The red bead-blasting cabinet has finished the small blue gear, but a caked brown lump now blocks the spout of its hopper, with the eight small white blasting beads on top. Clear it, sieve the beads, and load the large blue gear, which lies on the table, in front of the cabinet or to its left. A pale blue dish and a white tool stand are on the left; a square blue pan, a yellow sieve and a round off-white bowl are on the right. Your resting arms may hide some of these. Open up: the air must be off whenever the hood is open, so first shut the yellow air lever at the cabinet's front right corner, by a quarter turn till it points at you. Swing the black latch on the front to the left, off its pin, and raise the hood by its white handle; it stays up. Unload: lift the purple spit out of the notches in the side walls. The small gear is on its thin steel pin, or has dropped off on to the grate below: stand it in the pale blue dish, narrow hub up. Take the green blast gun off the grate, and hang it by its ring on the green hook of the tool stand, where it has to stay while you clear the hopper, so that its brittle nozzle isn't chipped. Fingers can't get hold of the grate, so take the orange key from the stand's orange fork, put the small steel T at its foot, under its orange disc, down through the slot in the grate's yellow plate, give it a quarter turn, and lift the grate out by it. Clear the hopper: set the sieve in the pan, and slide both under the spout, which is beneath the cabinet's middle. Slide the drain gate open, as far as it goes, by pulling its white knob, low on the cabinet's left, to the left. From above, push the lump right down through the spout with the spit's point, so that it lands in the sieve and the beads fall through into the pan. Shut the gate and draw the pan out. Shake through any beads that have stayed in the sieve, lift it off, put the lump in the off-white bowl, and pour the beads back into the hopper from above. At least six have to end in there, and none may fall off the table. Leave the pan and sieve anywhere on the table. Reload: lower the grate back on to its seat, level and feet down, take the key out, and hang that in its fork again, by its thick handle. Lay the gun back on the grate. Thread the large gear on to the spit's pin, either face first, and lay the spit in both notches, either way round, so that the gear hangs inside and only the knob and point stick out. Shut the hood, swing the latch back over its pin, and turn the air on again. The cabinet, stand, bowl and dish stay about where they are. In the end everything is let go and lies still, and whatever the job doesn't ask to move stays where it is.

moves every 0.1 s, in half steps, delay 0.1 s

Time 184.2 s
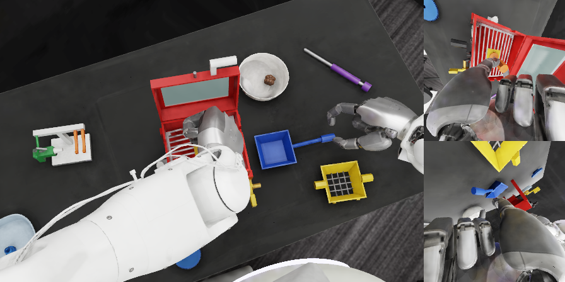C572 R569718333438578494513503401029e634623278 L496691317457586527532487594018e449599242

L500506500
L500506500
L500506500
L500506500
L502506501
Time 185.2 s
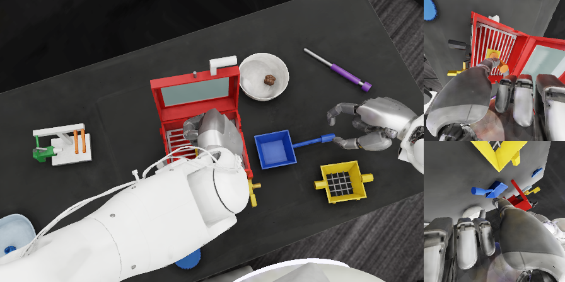C572 R569718333438578494513503401029e634623278 L496694317457586527532486594018e450601243

L500500500
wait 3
L500498500
L500496500
L500494500
L501494498
L501488498
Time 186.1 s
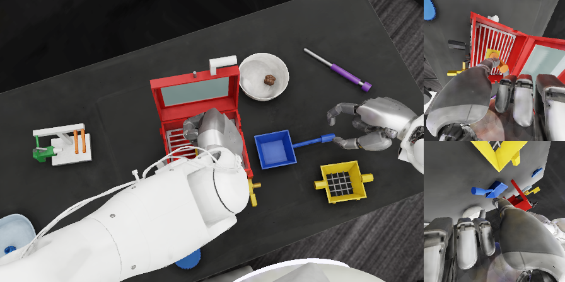C572 R569718333438578494513503401029e634623278 L496693317457586527532486594018e450600243

L500482500
L500490500
hold
hold
hold
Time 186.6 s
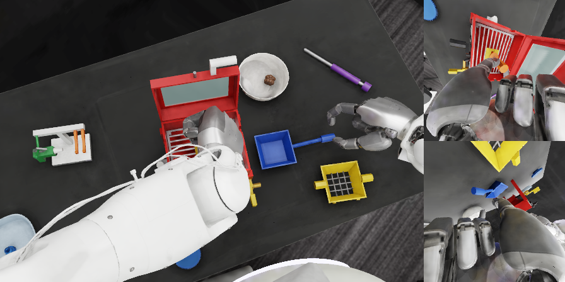C572 R569718333438578494513503401029e634623278 L496690318457586527532486594018e448597240

L479478484498504499490
L460456470497508501490
L454448471499508502490
L454448471500508500490
L452448470500508500490
L455448470499508502490
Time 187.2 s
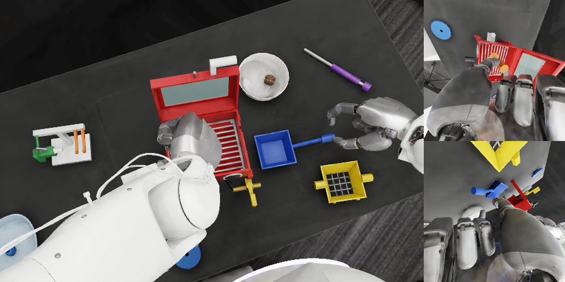C572 R569718333438578494513503401029e634623278 L484678309459586529539488591018e441591228

L475470483
L494492499
hold
hold
L480510511501498498490e493508500
L421542537504494493490e477526503
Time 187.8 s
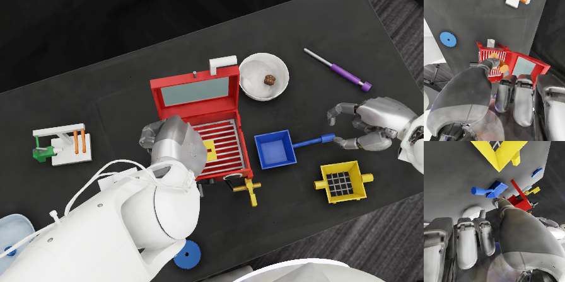C572 R569718333438578494513503401029e634623278 L479675308459586530540488591018e436590222

L356580549506494494490e463546504
L320608528e458556501
L329610496495500504490e462554499
L388576482494500506490e474536497
L458530489e489514498
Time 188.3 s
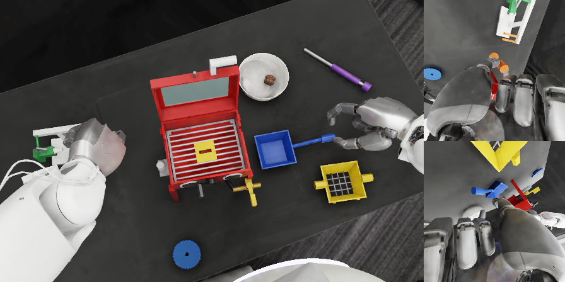C572 R569718333438578494513503401029e634623278 L440699313458586529538488592018e428600222

L494504499
hold
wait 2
L480522502501502498490e494516503
L439564502500504500490e484546512
L431574495497504501490e483550513
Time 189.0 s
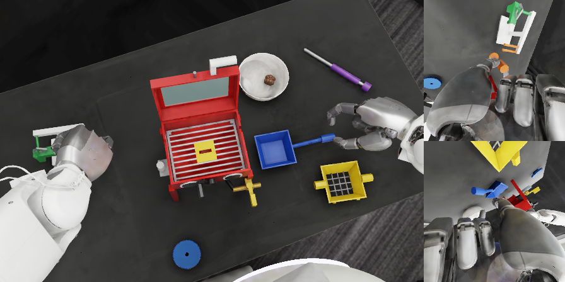C572 R569718333438578494513503401029e634623278 L432705313458586530540487591018e426604222

L467538493e493524505
L494508499
hold
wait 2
L500500512501500498490
L499502522504498498490
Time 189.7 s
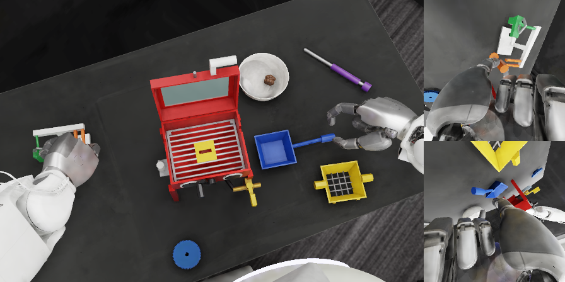C572 R569718333438578494513503401029e634623278 L428710314459586530540488591017e425609224

L500502516
L498500515
L497500521
L497502521
L497502521
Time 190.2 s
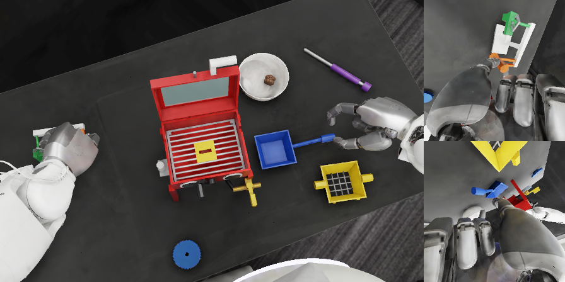C572 R569718333438578494513503401029e634623278 L427710319459586531540486591017e426611227

L497500521
L497500521
L500508512
L502514501
L500508500500500500519
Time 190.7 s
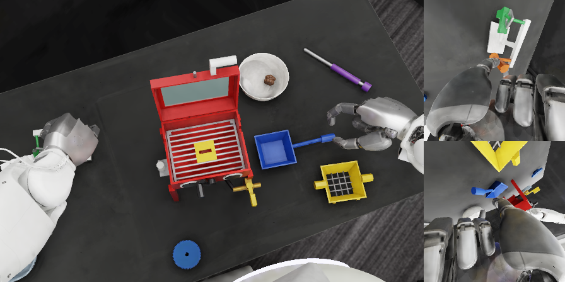C572 R569718333438578494513503401029e634623278 L427712323460586530540487591017e427613230

L499502502500500500519
L499500502500500500511
hold
hold
hold
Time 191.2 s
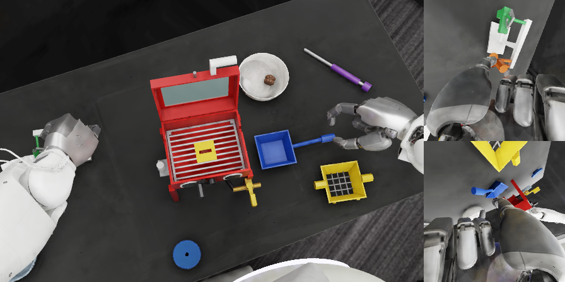C572 R569718333438578494513503401029e634623278 L427712323459586530540487591031e427613230

hold
L500456500
L500410500
L497440501
L497486501
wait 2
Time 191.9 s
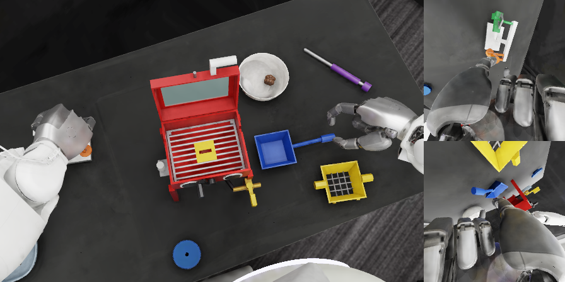C572 R569718333438578494513503401029e634623278 L427701323460586531540487591031e426607225

hold
L498476496506488490494
L497452494510476478494
L494442494512474475500
L494442494513474477500
L495466497507484488500
L497492501
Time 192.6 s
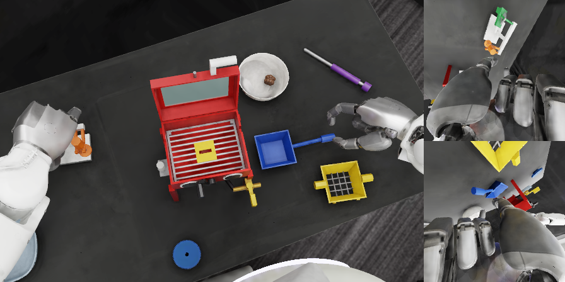C572 R569718333438578494513503401029e634623278 L426689321470590531517473595028e422606217

hold
hold
L504508498503496490500e493510496
L507530492510486467500e477538484
L497554485521468440500e461570468
L470566471527446425500e455590451
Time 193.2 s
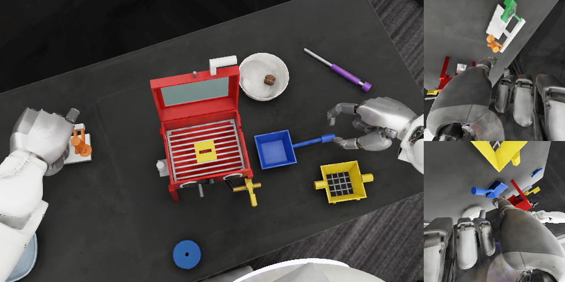C572 R569718333438578494513503401029e634623278 L427695320489592537497463593028e418613212

L430570453529430422500e458596432
L393574429528420428500e468592419
L375574409521418443500e478576418
L385564406514428460500e490552430
L426540432507456476500e496528454
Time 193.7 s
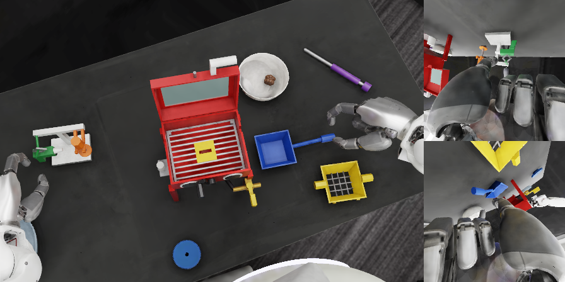C572 R569718333438578494513503401029e634623278 L401713301508580560420469551028e411633196

L472514472502484492500e499510481
L496502495
hold
hold
hold
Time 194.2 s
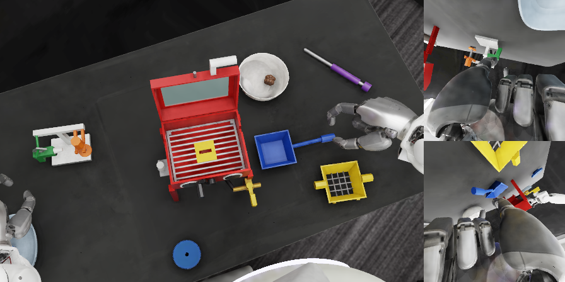C572 R569718333438578494513503401029e634623278 L397715298506579561415472545028e410637192

L499500506501498498500e500502504
L501502519505494496500e501512514
L503506534507490492500e504522525
L506516545508486486500e506534534
L512524548511482481500e510546538
L515534543510480478500e514552536
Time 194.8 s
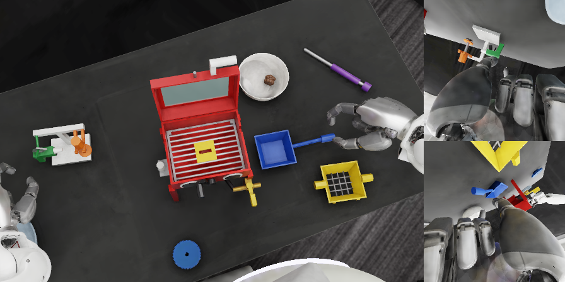C572 R569718333438578494513503401029e634623278 L398717307507573568408478533028e412643198

L513540533510478475500e515554530
L512544523509478477500e518552522
L511540513504482481500e514544515
L507526504503490488500e509526508
L502510501500496496500e503510502
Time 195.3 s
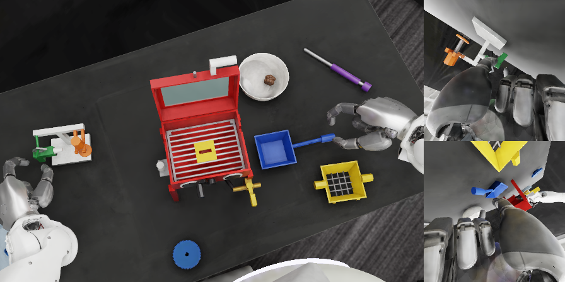C572 R569718333438578494513503401029e634623278 L401726313507567574401494515028e415654203

hold
hold
hold
hold
L500506507503496499500
L498510511506494501500
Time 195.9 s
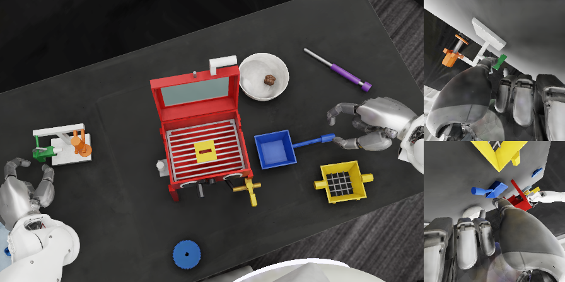C572 R569718333438578494513503401029e634623278 L400727314506567574401494514028e416656204

L500508512506494501500
L500508512504494500500
L498508511504494500500
L499506509
L499504509503498499500
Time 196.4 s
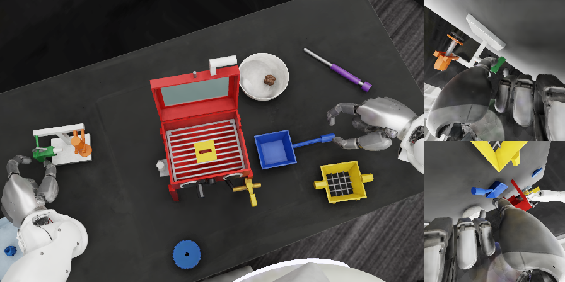C572 R569718333438578494513503401029e634623278 L400729316502564577401493508028e418659208

L499504509502496501500
L500504507
L501504505e505514499
L500504504500498500500e506516497
L498506503
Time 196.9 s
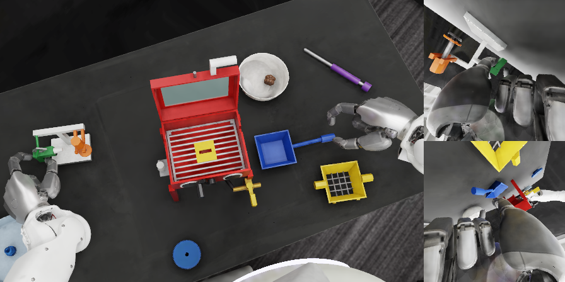C572 R569718333438578494513503401029e634623278 L400730318500563578400492506028e420662210

L499504506500496500500
L500504507
L501504505
L500504504501498498500
L500504504
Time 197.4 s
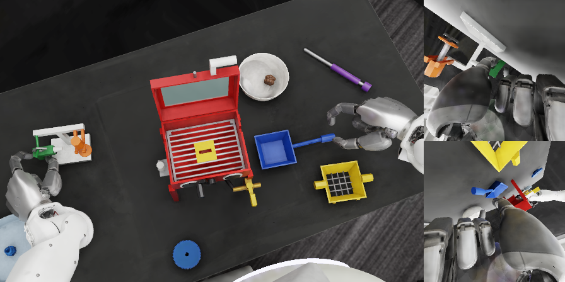C572 R569718333438578494513503401029e634623278 L399731319498563578400493504028e421663211

L500504507500498500500
L499504506
L500502504500498500500
L501500503500498500473
L500500500500498500473e503510495
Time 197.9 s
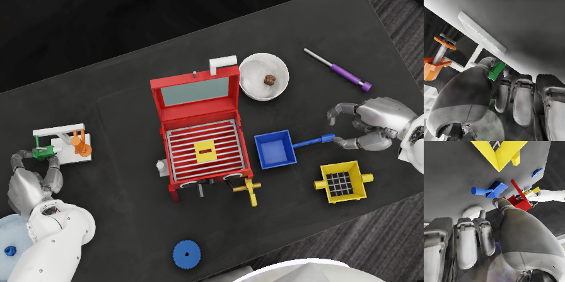C572 R569718333438578494513503401029e634623278 L400732321497563578400493502012e422664212

L498500499500500500490e501510494
L498502499500500500490
L500500500500500500490
hold
hold
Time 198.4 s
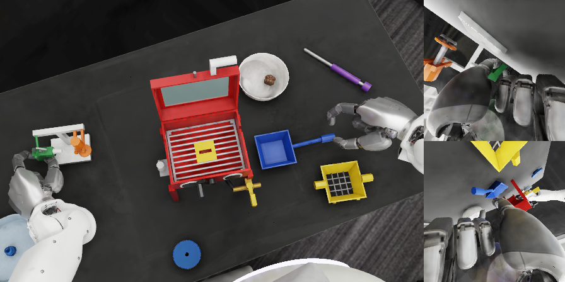C572 R569718333438578494513503401029e634623278 L400732321497563578400493502012e422665212

hold
hold
L499494497497506501490
L499488495496512500490
L499486490496512500490
